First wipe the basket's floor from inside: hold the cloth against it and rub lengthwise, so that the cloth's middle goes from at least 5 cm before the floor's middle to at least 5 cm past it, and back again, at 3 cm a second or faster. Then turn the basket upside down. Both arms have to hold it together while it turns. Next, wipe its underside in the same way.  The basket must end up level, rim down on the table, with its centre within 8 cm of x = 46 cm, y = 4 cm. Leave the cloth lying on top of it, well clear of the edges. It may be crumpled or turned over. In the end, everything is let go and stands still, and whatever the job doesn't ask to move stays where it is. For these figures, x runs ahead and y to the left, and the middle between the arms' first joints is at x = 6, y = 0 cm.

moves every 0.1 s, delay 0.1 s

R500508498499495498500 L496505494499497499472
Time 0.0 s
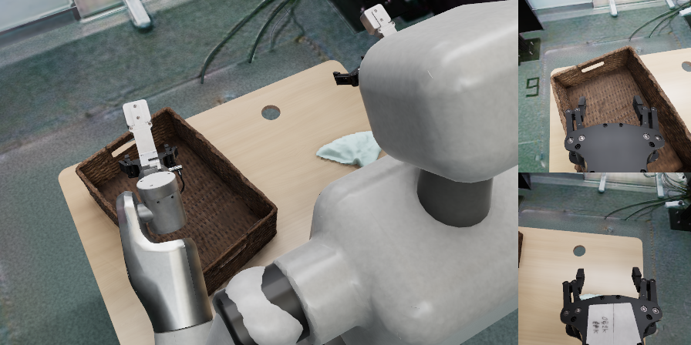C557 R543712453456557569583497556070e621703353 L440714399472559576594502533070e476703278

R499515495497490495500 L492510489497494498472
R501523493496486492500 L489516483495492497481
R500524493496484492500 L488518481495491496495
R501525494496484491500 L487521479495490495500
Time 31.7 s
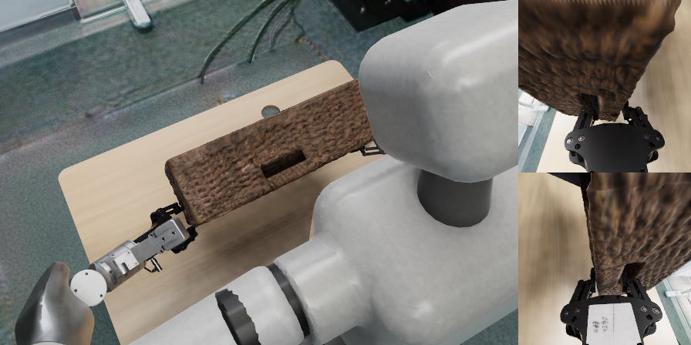C557 R541728416406533494477448582033e653659381 L462729374559534573553553433033e434658265

R501512499517499508490 L500509501517501508490
R501513501517500508490 L500509501517501508490
R501514502517500508490 L500511501517500508490
R500515503517500508490 L499511502517500509490e519532499
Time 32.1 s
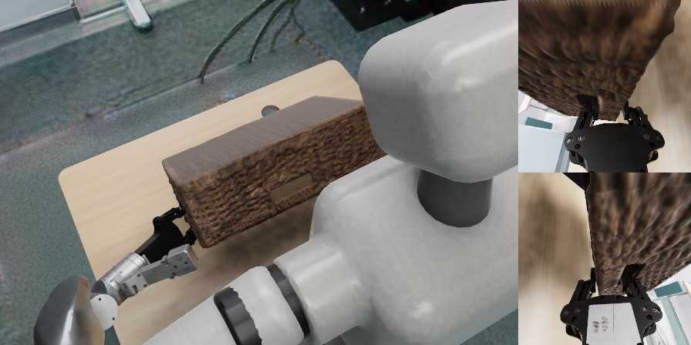C557 R541732416402522499483426565033e651666379 L462733375556523580543574449033e438666264

R500516504517500508490 L499513502517501509490
R500516504517501508490 L498513503518500508490
R500516505517501508490 L497514504518500508490
R499517505518501508490 L497514504517499508490
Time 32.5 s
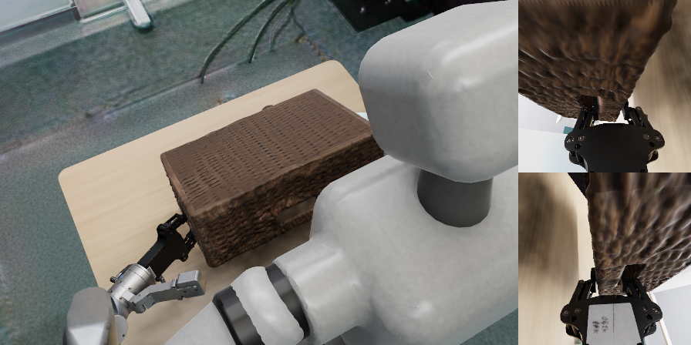C557 R540737416400509502492410543033e646676376 L462738375555510583529591469033e445678266

R499517506518501508490e477530493 L495514506517499508490e509521523
R498517507518501508490 L495514506517500509490e506519530
R499520508518502508490 L496516506517500510490
R500522507518502507490 L496520505517500511490
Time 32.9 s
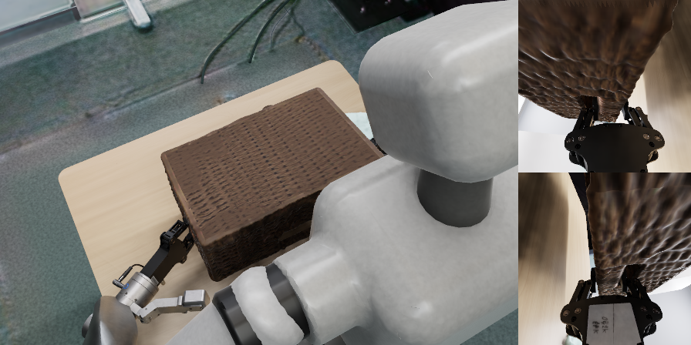C557 R540743417400496503504402517033e638687373 L461744377555497583516599493033e450688275

R501522506512501500517 L496521502507500508517
R502520506506501495517 L495520501499499507517
R503520505506501489515 L495520498495499511515
R504525502507500485500 L495522498493500514500
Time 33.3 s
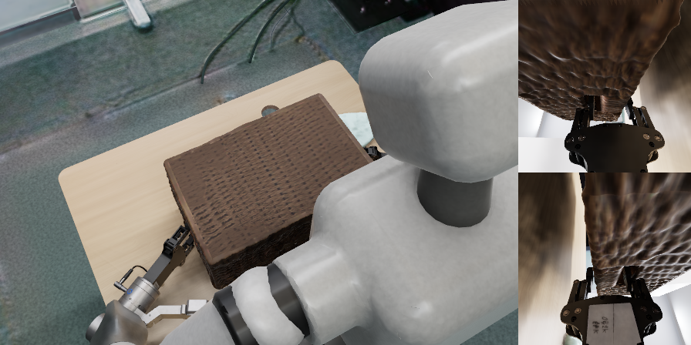C557 R540752419400498503502400502046e630691375 L460753378556499583502600501046e452692283

R506519501508500485500 L494516497493500515500
R507515501509500484500 L494512497492500516500
R508509502509500483500 L494507496492500516500
R508505502509500484500 L494503496493500516500
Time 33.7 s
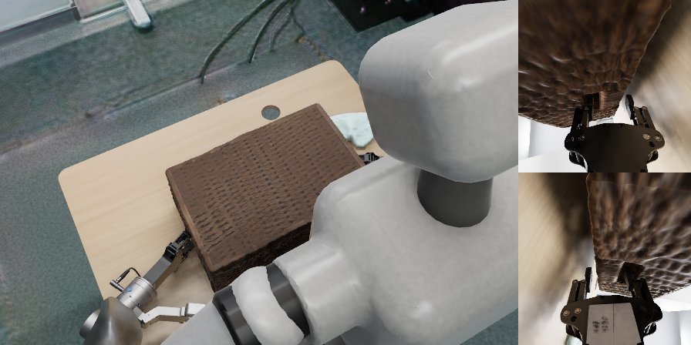C557 R542761420402521504478403490047e636687374 L457761377553522582479597488047e450688277

R509502503508500485500 L492501495493500516500
R511503503507499486500 L490500494493501515500
R519498508504499492500 L483496490497501508500e488483492
R524496511 L478493488
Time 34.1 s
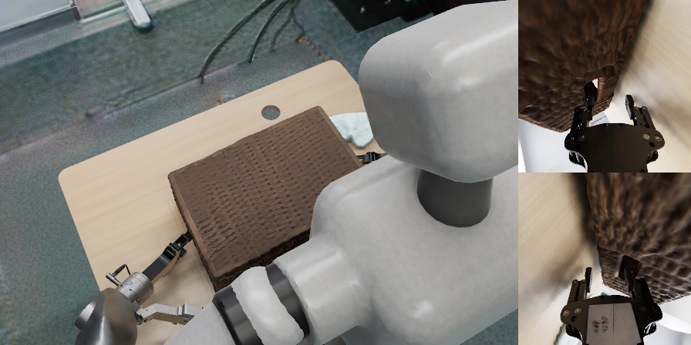C557 R546762422409540507459411480047e643681374 L453763375547541578459589478048e446682270

R519498509 L482499490
R516483508 L485483491
R517465508 L485464490
R514475506 L487472492
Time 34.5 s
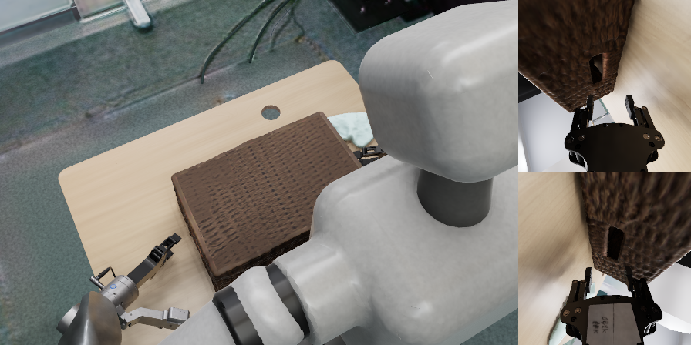C557 R552756426409540507459411479048e647676375 L447757372546541579459588478048e443677268

R507494500 L496492495
R502503496 L502501497
R502503498 L501501498
R503503499 L501501499
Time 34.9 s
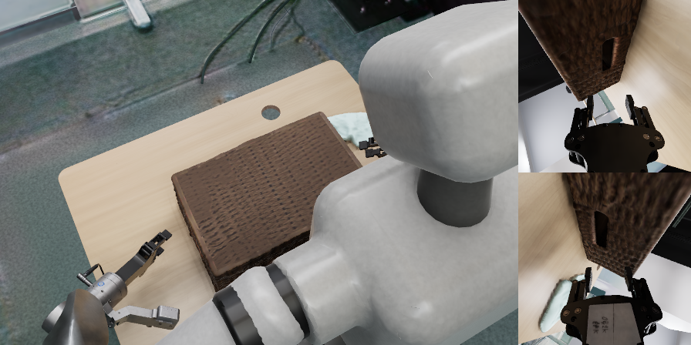C557 R554752427409541507459411479048e650671376 L444752370546541579458588479048e441672265

R503503499
R502502499
R502502499
hold
hold
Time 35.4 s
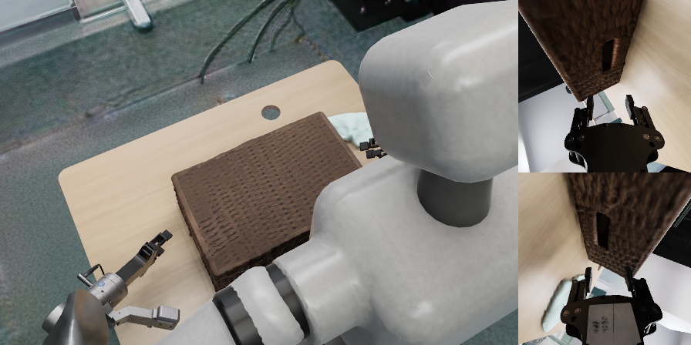C557 R555752427409541507458412479048e650671376 L444752370546541578458588479048e441672265

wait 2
R499497505495506499521
R498493510489511497521
R495489510487512497514
R495488510487512497500
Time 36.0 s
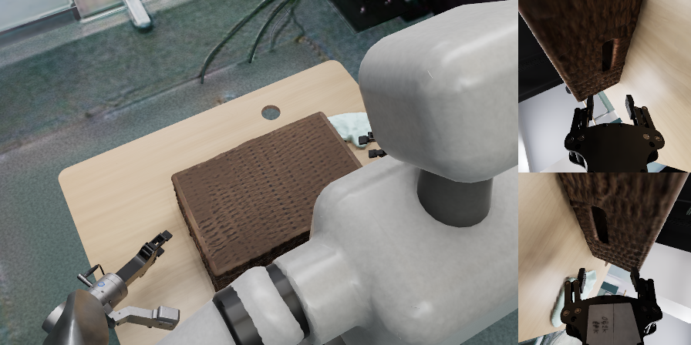C557 R555751429412545513454412493067e651670375 L445752370547541578458588478048e441672265

R495489509487513497500
R495489510488513497500
R495489510487512498500
R495489511487512498500
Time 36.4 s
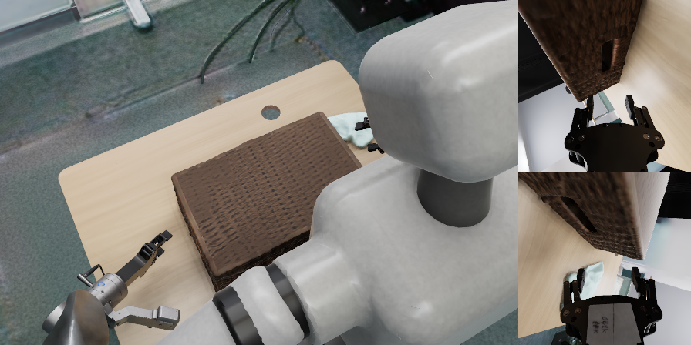C557 R553748434417553520451415520068e653666375 L445752370547541578458588478048e441672265

R495489512488512497500
R494487512488512497500
R494488513488513498500
R493489514488513498500
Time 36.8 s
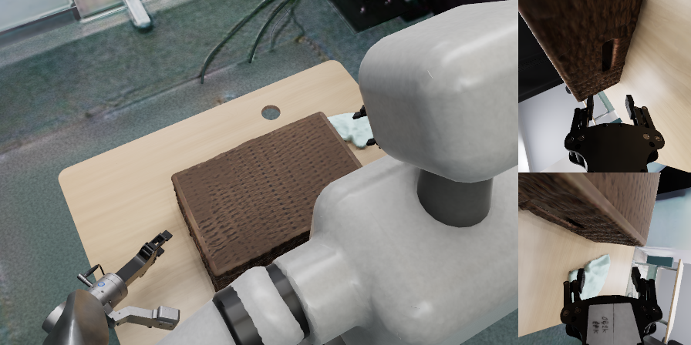C557 R553746438424561524453424545068e653665376 L444752370547541578458588479048e441672265

R492492514487512497500
R490492515488512498500
R490493516488513498500
R490495514488513498500
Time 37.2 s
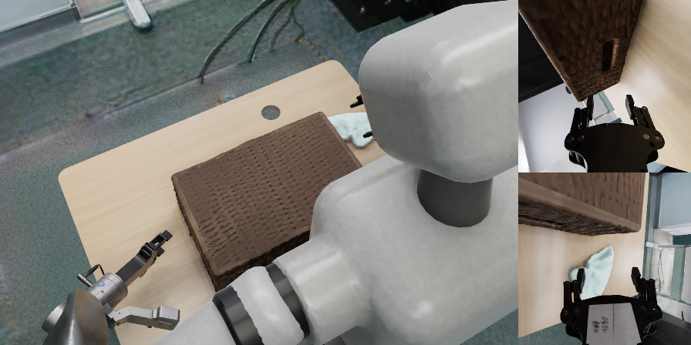C557 R552745443433570525460438567068e651668378 L444752370547541578458588479048e441672265

R489496515488513499500
R490499515487513498500
R491501515487513498500
R490502514488513498500
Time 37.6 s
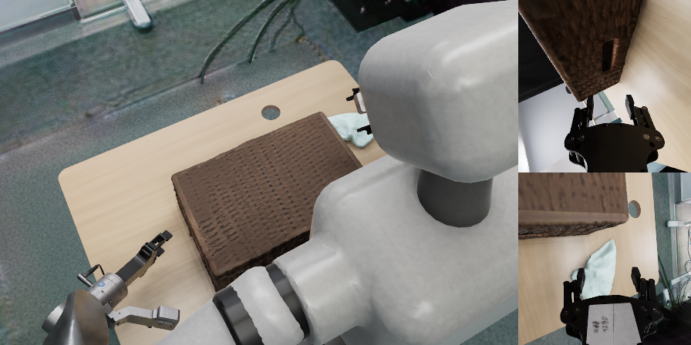C557 R549745449441578523472454584068e645673381 L444752370547541578458588479048e441672265

R491504512487513498500
R490504511487512498500
R490504512487513498500
R490505512487513498500
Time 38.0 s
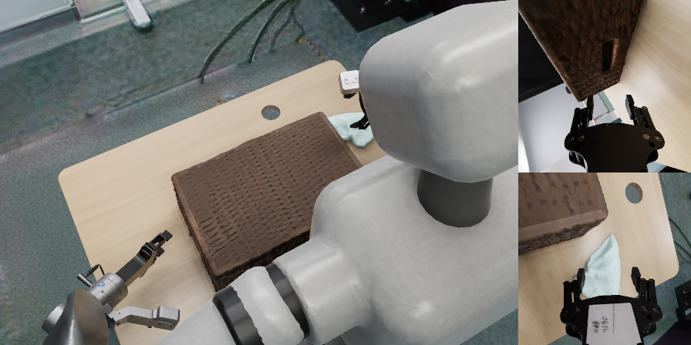C557 R548749453449584518487472595068e637679386 L444752370547541578458588479048e441672265

R490504511488512498500
R491503510490510499500
R492501508492507499500
R495500504496504500500
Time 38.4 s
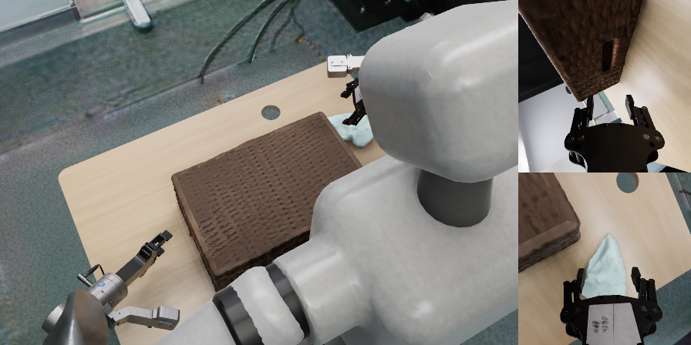C557 R545751457455588512503488599068e628681390 L444752370547541578458588479048e441672265

R495500504496504500500
R496502504494506499500
R494502506493507499500
R493501506494506499500
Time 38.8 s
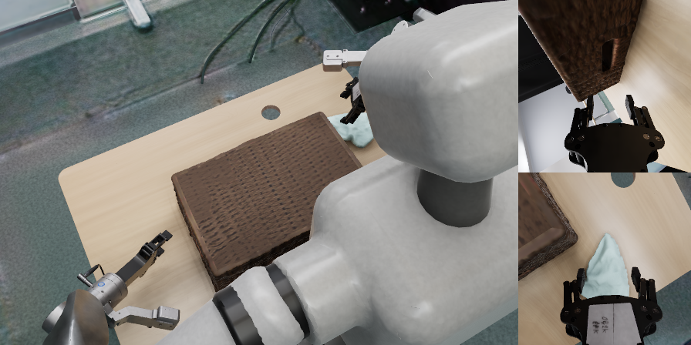C557 R545753458457590508510496599068e624682392 L444752370547541578458588479048e441672265

R494500504496503500500
R496498502
R498498501
R497498500
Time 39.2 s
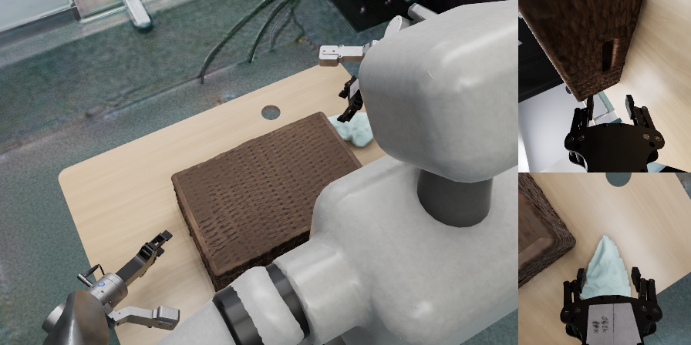C557 R544753459459591506514500599068e621682394 L444752370547541578458588479048e441672265

R497498500
R497498500
R498499500
R499499500
hold
